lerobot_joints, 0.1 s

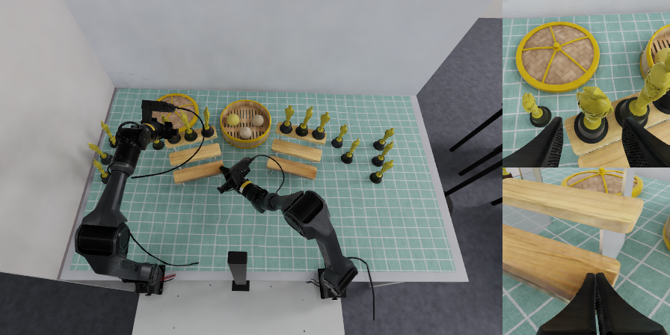R joints 44 123 -59 1 -43 1, 387 81 69, 70 65 -29, 68 -73 -1, 0. L joints -5 91 -84 -1 44 0, 450 274 257, 70 -5 -71, -7 -100 1, 47. Camera -89 -18 1022, 46 -1 -89, 2 -100 2
{"right_j1.pos": 43.6, "right_j2.pos": 123.2, "right_j3.pos": -58.8, "right_j4.pos": 0.7, "right_j5.pos": -43.0, "right_j6.pos": 0.6, "right_grip.pos": 0, "left_j1.pos": -5.0, "left_j2.pos": 91.3, "left_j3.pos": -84.4, "left_j4.pos": -0.6, "left_j5.pos": 43.8, "left_j6.pos": 0.5, "left_grip.pos": 47}

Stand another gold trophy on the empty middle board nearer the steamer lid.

{"right_j1.pos": 43.7, "right_j2.pos": 124.5, "right_j3.pos": -57.8, "right_j4.pos": 0.5, "right_j5.pos": -40.7, "right_j6.pos": 1.1, "right_grip.pos": 0, "left_j1.pos": -2.4, "left_j2.pos": 85.3, "left_j3.pos": -79.6, "left_j4.pos": -0.5, "left_j5.pos": 45.7, "left_j6.pos": 0.3, "left_grip.pos": 50}
